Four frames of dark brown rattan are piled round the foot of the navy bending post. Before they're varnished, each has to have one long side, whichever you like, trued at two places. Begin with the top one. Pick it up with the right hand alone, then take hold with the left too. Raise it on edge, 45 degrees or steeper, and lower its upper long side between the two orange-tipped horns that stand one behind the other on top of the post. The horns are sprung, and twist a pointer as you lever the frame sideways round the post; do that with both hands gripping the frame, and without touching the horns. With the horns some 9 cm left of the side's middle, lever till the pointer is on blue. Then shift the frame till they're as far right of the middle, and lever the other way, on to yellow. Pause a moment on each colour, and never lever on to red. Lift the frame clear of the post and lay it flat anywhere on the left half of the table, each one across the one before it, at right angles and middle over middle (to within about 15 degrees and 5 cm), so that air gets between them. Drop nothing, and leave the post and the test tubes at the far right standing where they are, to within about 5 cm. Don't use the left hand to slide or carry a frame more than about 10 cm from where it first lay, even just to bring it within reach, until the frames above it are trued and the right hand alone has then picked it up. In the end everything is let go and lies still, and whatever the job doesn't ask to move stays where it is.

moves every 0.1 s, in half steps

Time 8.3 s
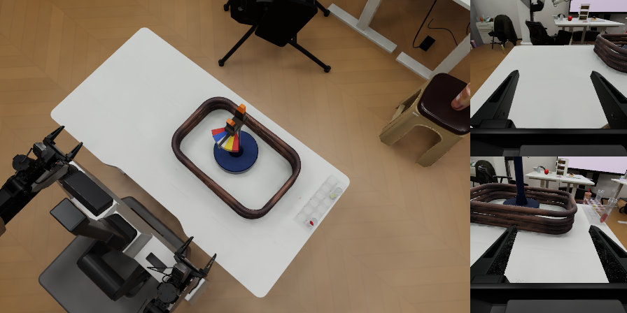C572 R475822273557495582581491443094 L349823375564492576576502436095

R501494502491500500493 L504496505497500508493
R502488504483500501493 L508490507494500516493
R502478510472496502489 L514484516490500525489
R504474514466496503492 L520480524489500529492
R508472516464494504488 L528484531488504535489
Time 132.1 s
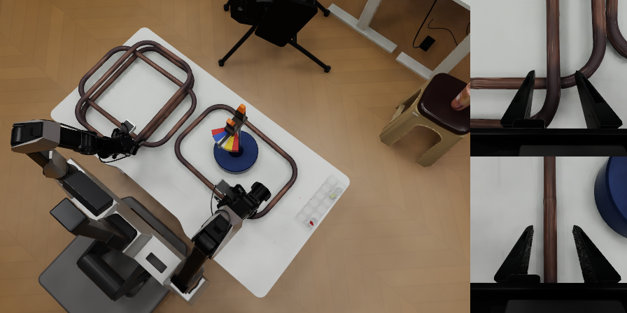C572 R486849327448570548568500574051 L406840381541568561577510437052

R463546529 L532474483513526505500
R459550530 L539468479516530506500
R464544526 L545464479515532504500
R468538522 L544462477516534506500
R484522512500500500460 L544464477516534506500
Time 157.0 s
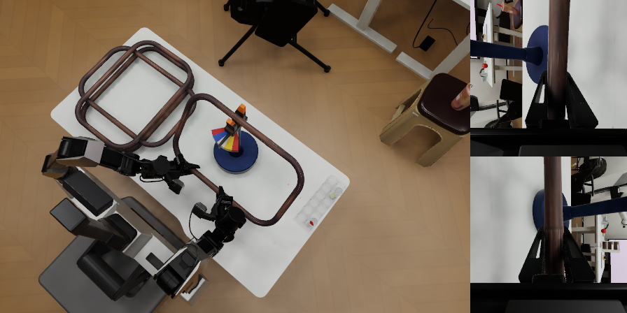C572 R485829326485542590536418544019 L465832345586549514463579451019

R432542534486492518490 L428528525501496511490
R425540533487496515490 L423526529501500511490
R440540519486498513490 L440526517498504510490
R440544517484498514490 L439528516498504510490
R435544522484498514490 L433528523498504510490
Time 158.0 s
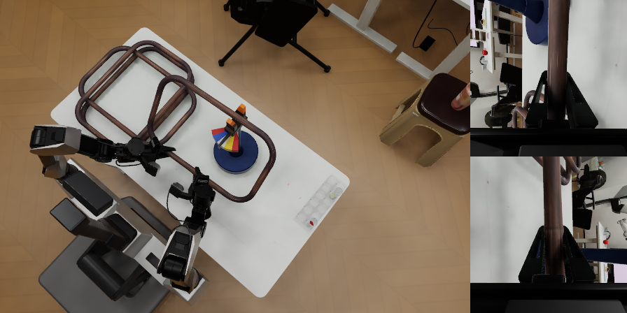C572 R463830344480540590536418544020 L443832362585550519464579451019

R471540498485498509490 L469524499499504507490
R473540495485498509490 L473524495498504510490
R475538494485500509490 L475522494498506510490
R475538494485500509490 L475524494497506508490
R477538493486498507490 L475524494497504508490
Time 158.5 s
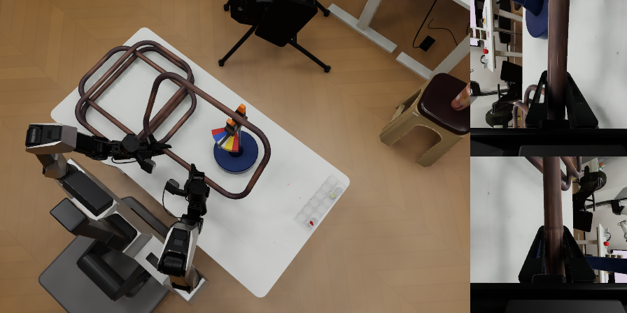C572 R460830347480540589537418545020 L439832365585550519464580451019

R479538492486498507490 L477524493497504508490
R479538492486498507490 L477522493497504508490
R482538491486500507490 L481522491497506508490
R488536488486500507490 L485522487497506508490
R491536485484500508490 L489522485497504508490
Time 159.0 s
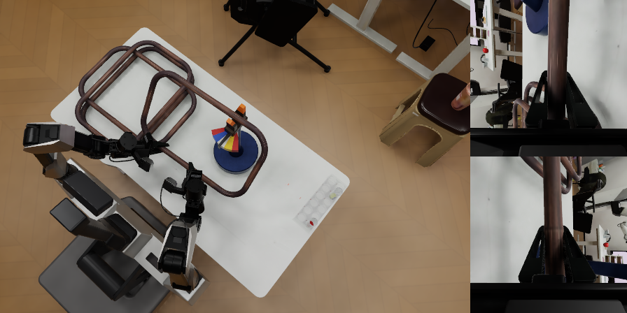C572 R458830348479540589536418545020 L437832366585550520464580452019

R491536485486500507490 L489522485497504508490
R491536485486500507490 L490522483497504508490
R492538484486500507490 L490522483497504508490
R493534486487500506490 L491520486497504508490
R496528486489500505490 L495512489498504505490
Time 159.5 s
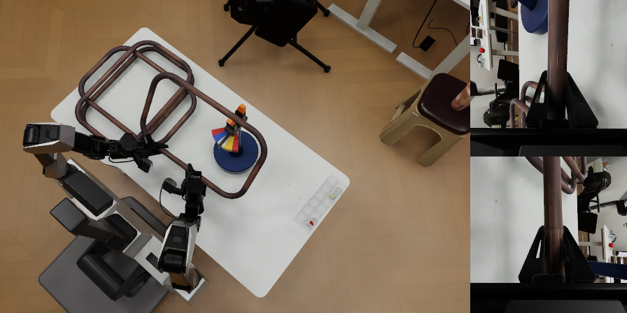C572 R456832347478542588539421547019 L435834365583552518462578451019

R500518491492500502490 L498508492
R502512495 L500502496
R504506498
R504504498 L502496499
R504504498
hold
R508502485497492499490 L502500477499492498490
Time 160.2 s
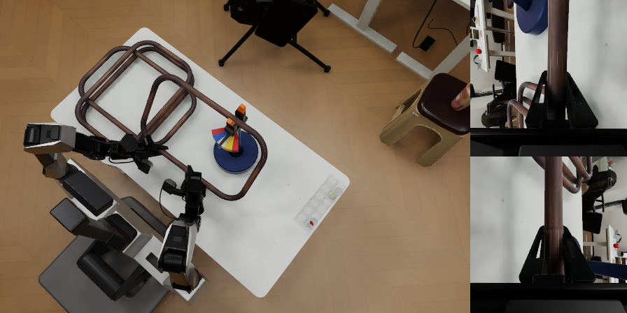C572 R456834346476544587538422550019 L435836364582554518461577450019

R516500468496484497490 L504502456498484496490
R526498457498476496490 L512498437498478496490
R532496454499474498490 L518496430499474498490
R537496456499474498490 L523496432501472497490
R539496460499476498490 L527496434501474497490
